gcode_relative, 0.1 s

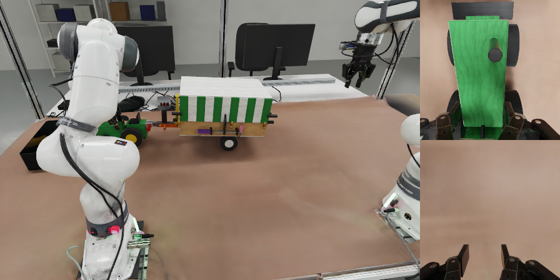R 399 -472 364, 0 0 -100, 3 -100 0, 46. L 637 609 104, -2 -25 -97, 100 -5 0, 61. Camera -546 287 723, 84 -11 -53, -13 -99 1

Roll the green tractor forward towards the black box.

T1 G91 G1 X0.0 Y0.0 Z0.0 A0.0 B0.0 C0.0 S45.8
T2 G91 G1 X0.0 Y0.0 Z0.0 A0.0 B0.0 C0.0 S81.4
